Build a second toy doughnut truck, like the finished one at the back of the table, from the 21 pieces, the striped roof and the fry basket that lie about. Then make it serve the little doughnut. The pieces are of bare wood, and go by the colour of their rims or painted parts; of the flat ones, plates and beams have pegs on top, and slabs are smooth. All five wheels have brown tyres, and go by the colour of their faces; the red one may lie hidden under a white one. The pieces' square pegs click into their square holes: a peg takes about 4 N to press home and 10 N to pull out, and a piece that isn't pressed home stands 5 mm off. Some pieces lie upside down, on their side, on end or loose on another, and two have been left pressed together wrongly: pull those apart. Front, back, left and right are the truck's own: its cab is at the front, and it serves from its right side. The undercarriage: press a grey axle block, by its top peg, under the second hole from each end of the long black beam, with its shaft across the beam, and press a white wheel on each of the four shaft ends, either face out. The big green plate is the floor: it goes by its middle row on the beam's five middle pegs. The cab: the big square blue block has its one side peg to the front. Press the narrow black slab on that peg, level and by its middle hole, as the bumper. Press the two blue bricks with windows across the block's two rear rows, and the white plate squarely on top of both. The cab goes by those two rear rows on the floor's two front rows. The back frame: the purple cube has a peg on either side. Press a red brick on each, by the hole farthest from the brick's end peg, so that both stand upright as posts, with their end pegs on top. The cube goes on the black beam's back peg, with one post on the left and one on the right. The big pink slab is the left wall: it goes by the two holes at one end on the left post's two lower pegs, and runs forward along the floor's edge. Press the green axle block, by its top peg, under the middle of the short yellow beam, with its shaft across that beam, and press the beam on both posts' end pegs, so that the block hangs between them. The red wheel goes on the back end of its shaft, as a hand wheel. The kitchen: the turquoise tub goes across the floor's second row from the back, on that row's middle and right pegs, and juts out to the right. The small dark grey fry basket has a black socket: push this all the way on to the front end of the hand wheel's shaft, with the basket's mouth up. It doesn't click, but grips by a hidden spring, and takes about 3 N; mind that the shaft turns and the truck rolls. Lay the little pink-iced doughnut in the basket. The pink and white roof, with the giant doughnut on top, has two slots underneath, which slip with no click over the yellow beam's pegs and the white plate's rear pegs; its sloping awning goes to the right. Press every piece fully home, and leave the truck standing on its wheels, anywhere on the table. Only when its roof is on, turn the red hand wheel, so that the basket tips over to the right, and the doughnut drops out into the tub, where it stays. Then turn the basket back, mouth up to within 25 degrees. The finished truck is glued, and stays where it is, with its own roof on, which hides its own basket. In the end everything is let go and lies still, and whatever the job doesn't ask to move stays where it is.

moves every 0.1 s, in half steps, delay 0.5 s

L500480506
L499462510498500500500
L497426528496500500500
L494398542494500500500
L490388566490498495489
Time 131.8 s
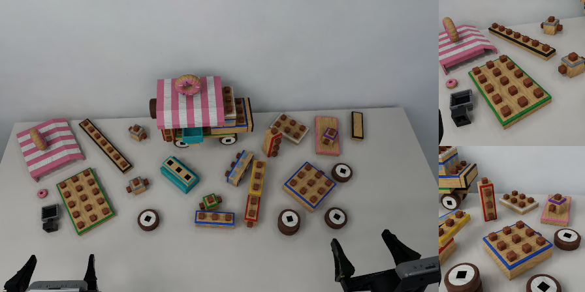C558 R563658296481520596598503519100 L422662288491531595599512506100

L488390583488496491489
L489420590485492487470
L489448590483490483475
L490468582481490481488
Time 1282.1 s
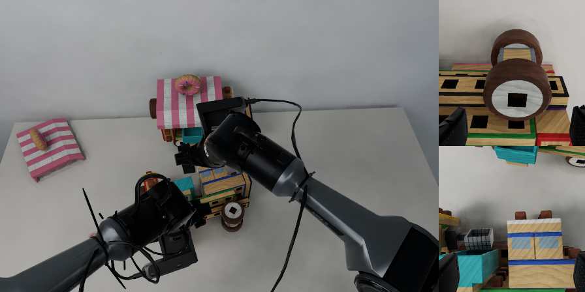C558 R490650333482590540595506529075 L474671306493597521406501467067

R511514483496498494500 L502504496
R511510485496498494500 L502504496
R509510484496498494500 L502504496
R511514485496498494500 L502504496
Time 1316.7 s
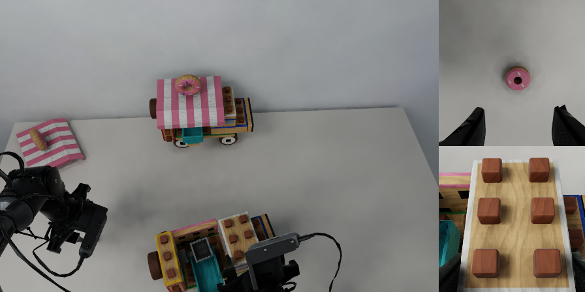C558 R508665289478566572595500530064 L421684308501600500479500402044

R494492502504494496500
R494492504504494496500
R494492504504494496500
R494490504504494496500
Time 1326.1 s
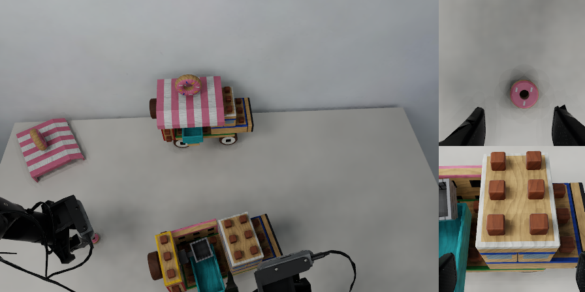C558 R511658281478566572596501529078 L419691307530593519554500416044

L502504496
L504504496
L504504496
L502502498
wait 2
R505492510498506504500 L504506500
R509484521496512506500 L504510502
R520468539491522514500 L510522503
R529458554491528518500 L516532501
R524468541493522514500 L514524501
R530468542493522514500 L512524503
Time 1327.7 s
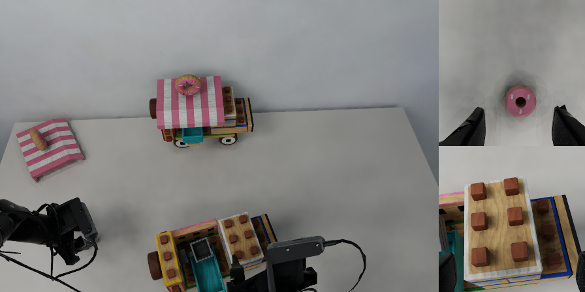C558 R514652288481567572598511516078 L420695307530593519554499416044

R550480541495524512500 L508514502
R558486537493524510500 L506512500
R564494535494524508500 L506510500
R566498534494524508500 L506508498
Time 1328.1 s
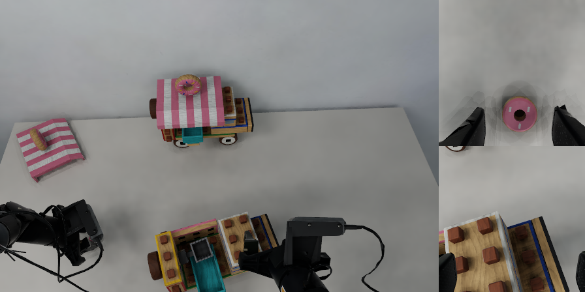C558 R520647295486568572598518502078 L421698308530593519554500416044

R571508528494524506500 L504506498
R575520520492524502500 L504502498
R563524513492518502500 L504502498
R556526509492516502500 L502502498
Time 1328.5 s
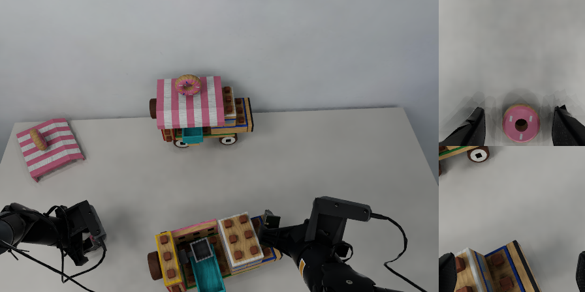C558 R532643303495570571596524483078 L422700308530593519554500416044

R554526507494516502500 L502502498
R546524504494512502500 L504502498498500500460
R536522502496510502500 L504502498498500500460
R516514501 L502502498498502500471
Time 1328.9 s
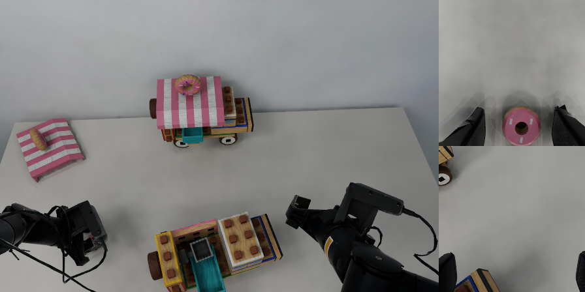C558 R543644306504573569592524469078 L422700308530593519554500416044

R504510502 L502502498498500500478
R496508504 L502502498498500500478
R496508502 L502502498498500500478
R494508502 L502492498
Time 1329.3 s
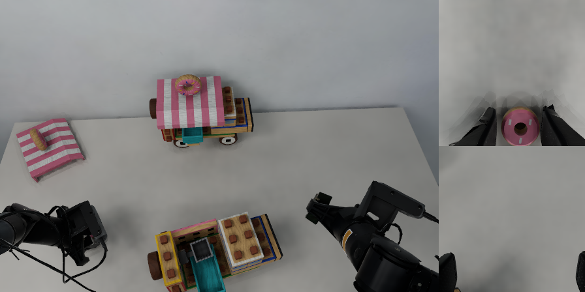C558 R553647307510575565588523459078 L422700308531593519554500416023

R494506502 L502482498
R494506502 L510456505500502500490
R494506502 L517432513502506500490
R494506502 L535420526504508500490
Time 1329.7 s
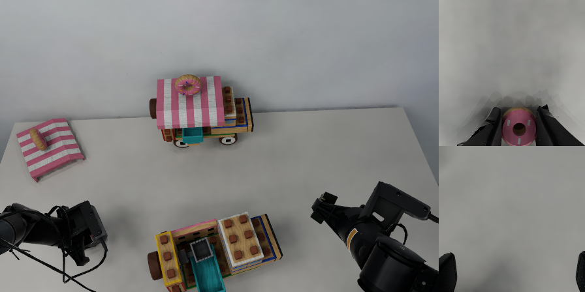C558 R553648307511575565588523458078 L422700308531593519554500416023

R494506502 L546422533504508500490
R494506502 L554426535504508500490
R496506502 L539446524504504500490
R498504502 L541446518504504502490
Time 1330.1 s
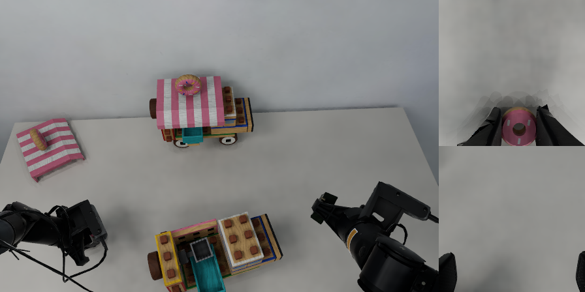C558 R553648307511575565588523458078 L423697308530593518554499416023

L547440517504506502490
L557428521506506500490
L541442514504504500490
L544440510504504500490
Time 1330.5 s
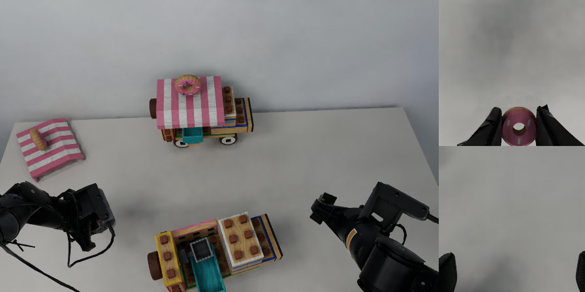C558 R553648307510575565588524459078 L431687314531593519551500414023

L548436507504504500490
L558426507506506500490
L542440504506504500490
L544442498
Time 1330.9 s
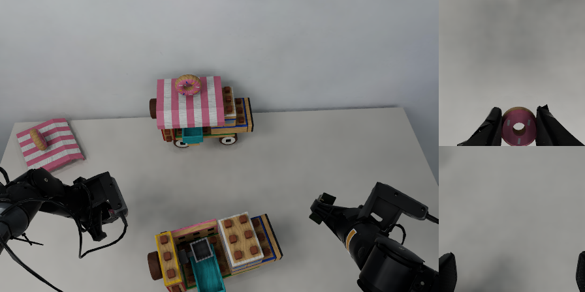C558 R553649307510575565588524459078 L439679317531593519549502413023

L550438493
L561430489506502500490
L544442492
L547450484
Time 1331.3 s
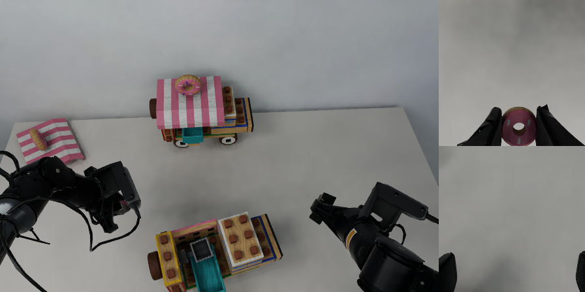C558 R553649307509575565588524460078 L447671318532593520546503411023

L555452477502498500490
L568448470
L549456477
L548464471500496500490
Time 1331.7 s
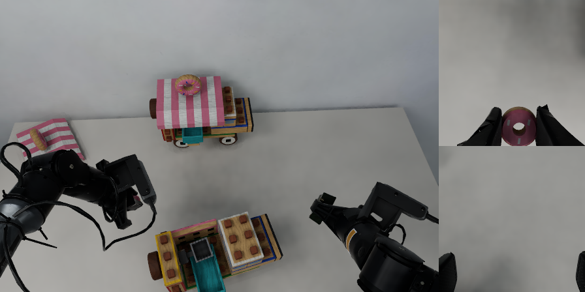C558 R553649307509575565588524460078 L455663317532592520545504411023

L554470463498494500490
L566470455498492500490
L548472469500494500490
L544476464502492498490
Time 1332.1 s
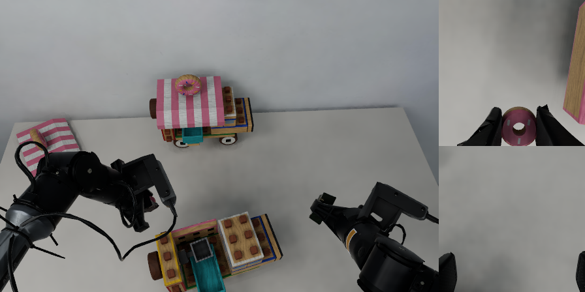C558 R553649307509575565588524460078 L466658312532593519546503411023

L548478457502492498490
L557480449500492498490
L542484462502492498490
L534488468502492498490
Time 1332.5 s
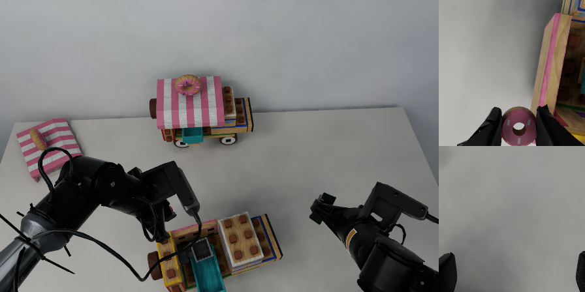C558 R553649307509575565588524460078 L475656306530594517548500412023

L530490472504494496490
L530492472504494496490
L525492477504494496490
L517490487504496496490
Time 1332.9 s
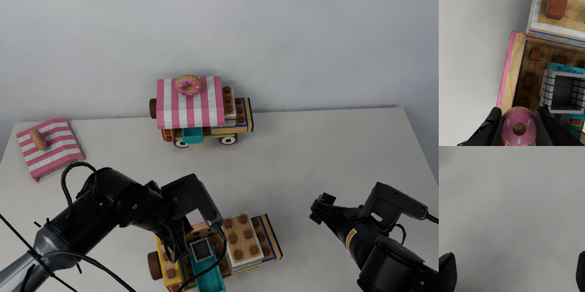C558 R553649307509575565588524460078 L483655299530594516550499413023

L508496494506496496490
L504502500506498496490
L502506502506498496490
L502506502506500496490
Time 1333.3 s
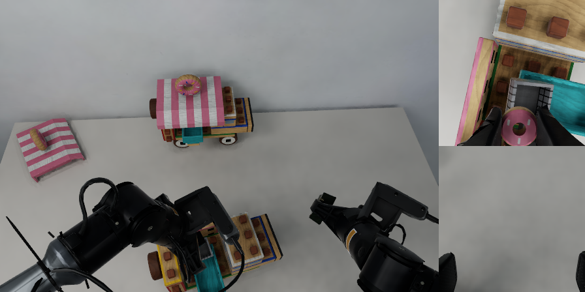C558 R553649307509575565588524460078 L488656293529594516553498415023

L502502502506500496490
L504502504504500496490
L502502504504500496490
L502498504506500496490
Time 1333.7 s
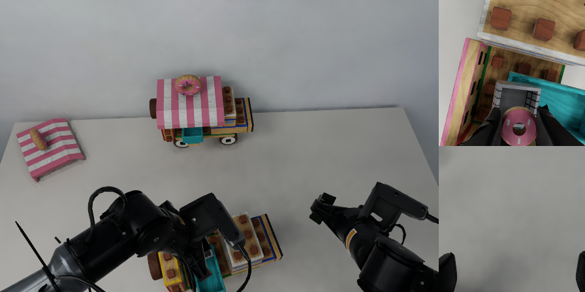C558 R553649307509575565588524460078 L488657292529594516553498415023

L502496504
L502492504
L502490504
L502490504
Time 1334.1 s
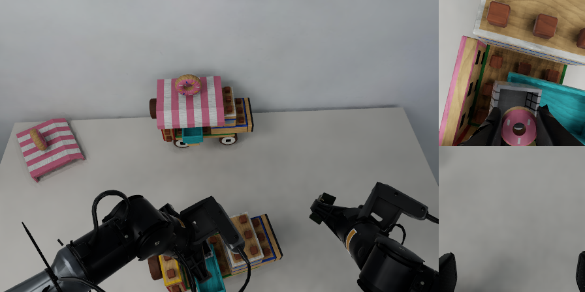C558 R553649307509575565588524460078 L489659292529594516553498415023

L502492504
L502492502
L500496502
hold
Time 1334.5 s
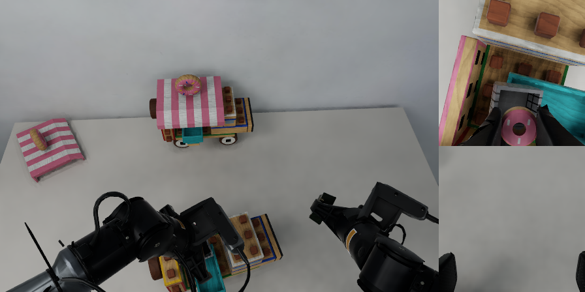C558 R553649307509575565588524460078 L489660292529594517553498416023

hold
hold
hold
L500502500
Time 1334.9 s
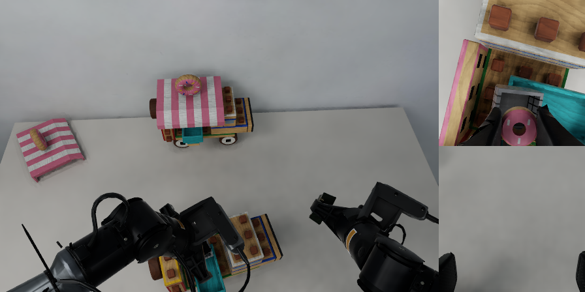C558 R553649307509575565588524460078 L489659292530593518553499415023

L500506500
L500512500
L502514500
L502514500
L502512500
L502512500
L502510500
L502508500
L500508500
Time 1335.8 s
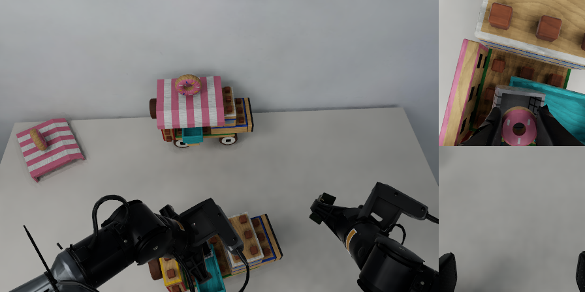C558 R553649307509575565588524460078 L489661292531593519553500415023

L500508498
L500508498
L500506500498500502514
L502506500498500502512
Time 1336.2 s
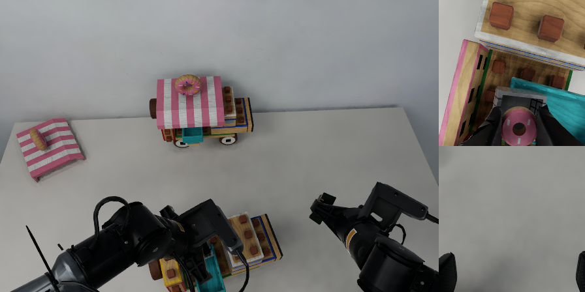C558 R553649307509575565588524460078 L489662293531593520554500416023

L502506500498500502510
L502506500
L502506500
L502506500
L500496498
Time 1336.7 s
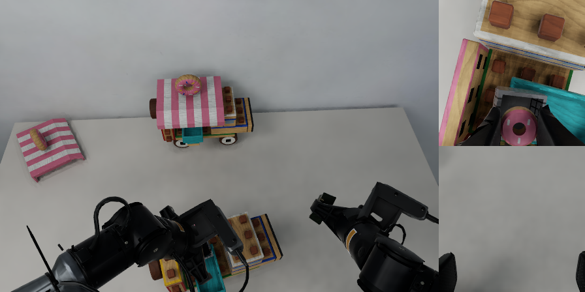C558 R553649307509575565588524460078 L489662292531593519554500416033

L498484498
L494466496
L492452494
L490448493
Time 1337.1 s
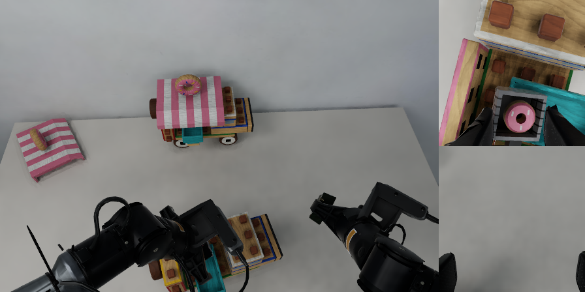C558 R553649307509575565588524460078 L489662292531593519554500416033

L488450493
L488460493
L490468495
L492478498
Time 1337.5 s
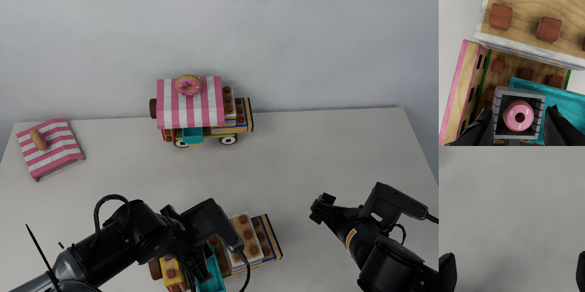C558 R553649307509575565588524460078 L489659292530594518553499415033

L492484500
L494488500
L494488500
L494488498
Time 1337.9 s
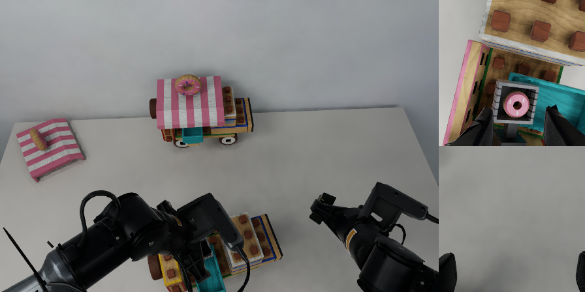C558 R553649307509575565588524460078 L488654291530594518553499415033

L494488500
L494488500
L494488500
L494488500
L494488500
L496490500
L498494500
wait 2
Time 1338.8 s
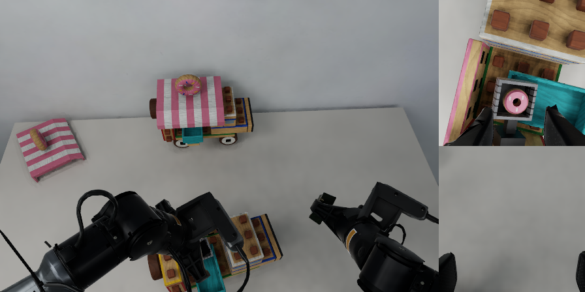C558 R553649307509575565588524460078 L488653291530594518553499415033

hold
L487496517500492500500
L476492535502486500500
L461488552502478500505
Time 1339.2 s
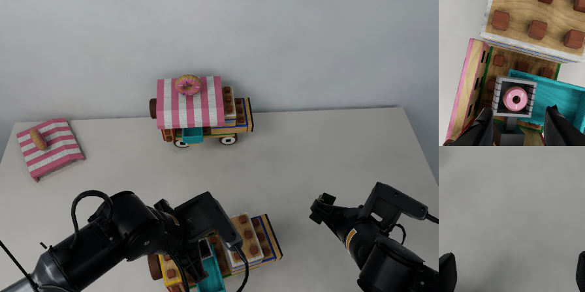C558 R553649307509575565588524460078 L488652291530594518553499415033

L451488561502474500505
L446490565500472500500
L443492563500472500500
L441496563500472500500
L441498561498472500500
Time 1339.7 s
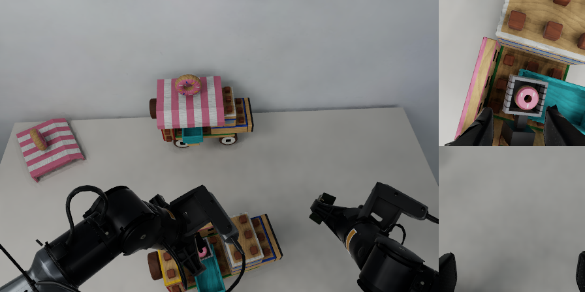C558 R553649307509575565588524460078 L483650297529593522560500420037

L462504540498482502500
L460506540498482502500
L454508546498478500500
L443508553498472500500
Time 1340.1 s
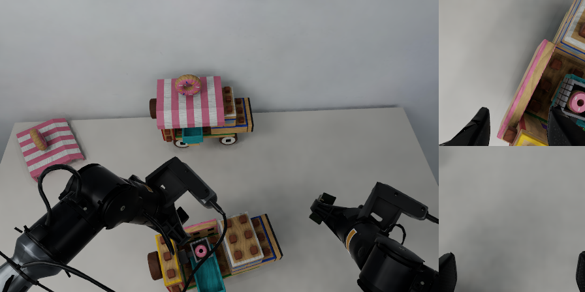C558 R553649307509575565588524460078 L474647306526592528572501431038

L439510557500470500500
L439512559500468500500
L443514557500470500500
L443516559502468500500
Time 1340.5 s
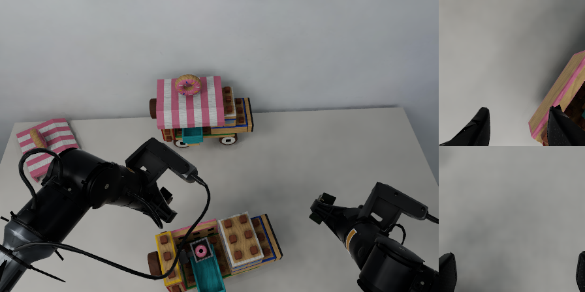C558 R553649307509575565588524460078 L466646314522592532581502441038

L439520563504466498500
L443520559504470498500
L441522559506470498500
L437522559506468500500
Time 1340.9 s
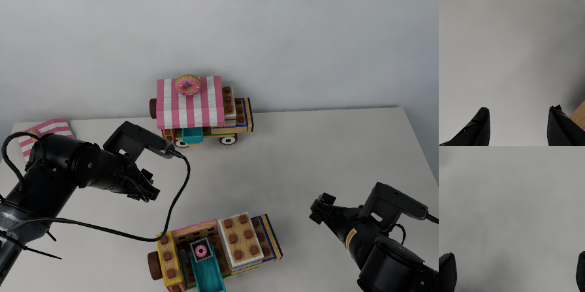C558 R553649307509575565588524460078 L456646322516592535590501456038

L439522555506470500500
L433522555506468500500
L429524552506468498500
L429524550506470498500
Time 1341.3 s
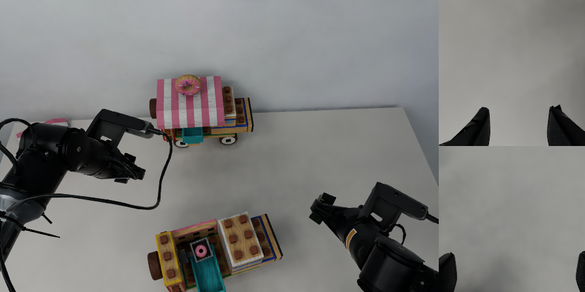C558 R553649307509575565588524460078 L446649330510592538596501472038

L425524548506470500500
L423524546508468500500
L424524542508468500500
L420524540508470500500
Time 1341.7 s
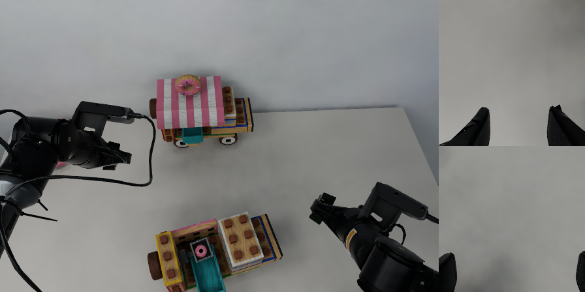C558 R553649307509575565588524460078 L435651337502591542600502490038

L416524538508470498500
L414524535508470498500
L412526531508470500500
L412526527508470500500
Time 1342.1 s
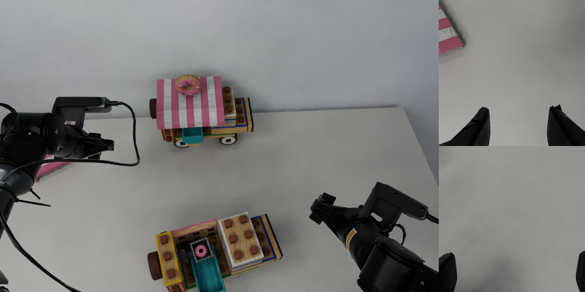C558 R553649307509575565588524460078 L423654343495590544600502509038

L411526525508470500500
L439520521506480500500
L439522521506480500500
L431526520506478500500
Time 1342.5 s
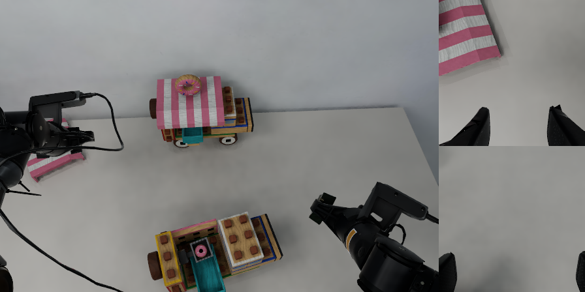C558 R553649307509575565588524460078 L409658348487588545597501526038

L417530522508474500500
L437524517506482500500
L446530529504488500500
L452540543504490500500
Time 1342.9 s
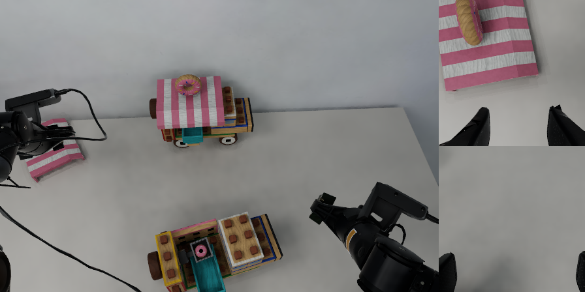C558 R553649307509575565588524460078 L396661350480587545591500541038

L445550553504488500500
L453558556502492500500
L465556554
L477550549
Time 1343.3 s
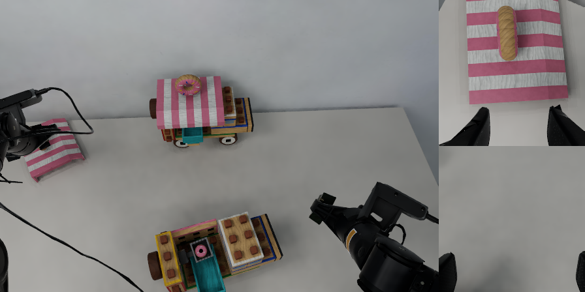C558 R553649307509575565588524460078 L387664352475586544587499550038

L484540543
L488526529
L489524523
L491524522
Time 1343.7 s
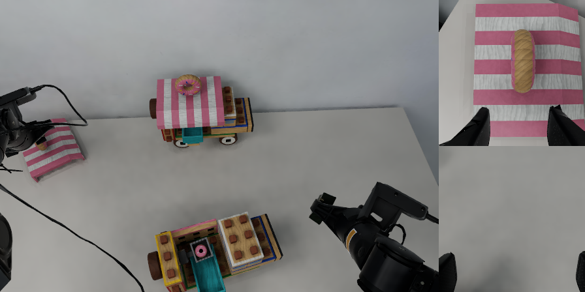C558 R553649307509575565588524460078 L380672360474586543584499554038

L491526522
L491526518
L491522518
L491522516
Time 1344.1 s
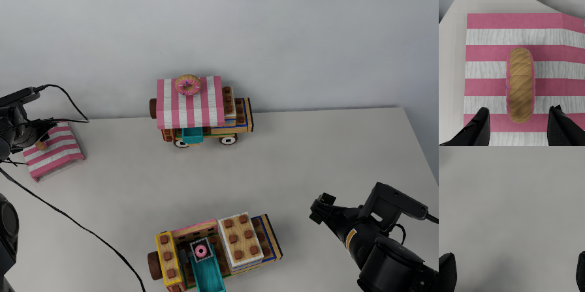C558 R553649307509575565588524460078 L378677365474586543584499554038

L491522516
L491520514
L491516512
L494512508
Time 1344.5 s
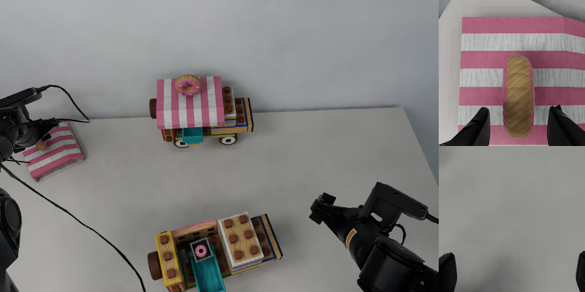C558 R553649307509575565588524460079 L377680367474586543584499554038

L494508506
L496508506
L496508506
L496508506
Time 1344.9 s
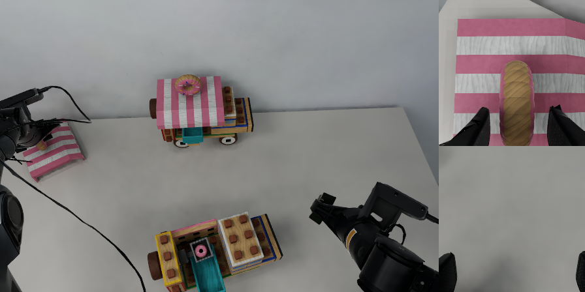C558 R553649307509575565588524460079 L377682368474586543584499554038

L496508506
L496508506
L496508506
L496508504
L496504502
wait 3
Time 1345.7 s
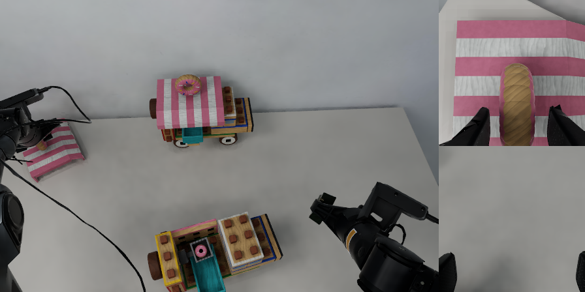C558 R553649307509575565588524460079 L377682368474586544584499554038

hold
L498504502
L498508506
L493518510
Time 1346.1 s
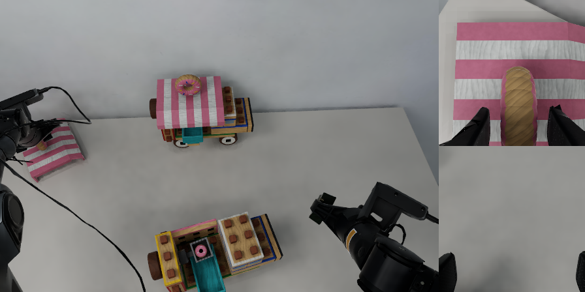C558 R553649307509575565588524460079 L376683369473586544584498554038

L491524514
L491528514
L491528514
L493522514
L493518512
L495512510
L496508508
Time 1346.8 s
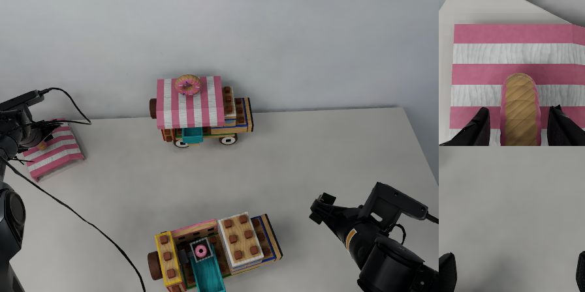C558 R553649307509575565588524460079 L375687371473586544584498554038

L498504504
hold
L500500502500500500462
L500500502500500500462
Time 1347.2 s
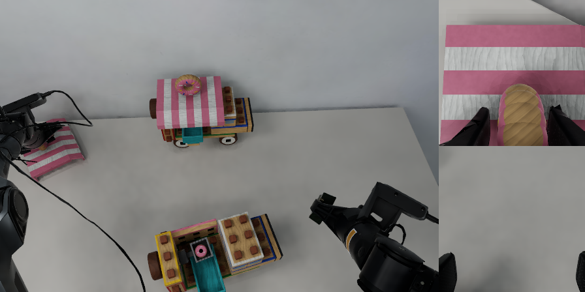C558 R553649307509575565588524460079 L374691372473586544584498554038

L500500500500500500477
L500500500500500500479
L500500500500500500479
L500500500500500500479
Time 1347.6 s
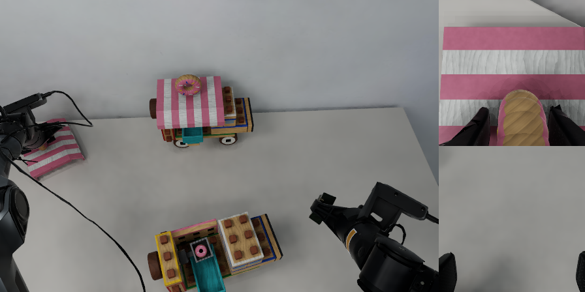C558 R553649307509575565588524460079 L374691373473586544584498554023

L500490500
L500478500
L504452502
L508426506502502500490
L523394519508508502490
L538366530514512505490
L554348535518514507490
